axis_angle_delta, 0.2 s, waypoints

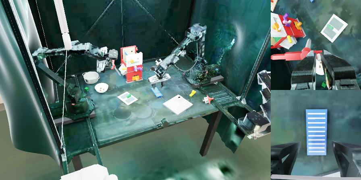R -33 -96 66, 24 0 -97, -2 -100 -1, 54. L -12 232 305, 21 -60 -77, -76 39 -51, 7. Camera -1021 484 936, 73 -30 -62, -38 -93 0

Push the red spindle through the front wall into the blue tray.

right position: -0.1 -0.2 -0.4; rotation: -0.77 -0.58 0.27 1.0; gripper: 5.5
left position: -0.5 -0.5 -0.7; rotation: 0.79 -0.45 -0.43 2.2; gripper: 0.0
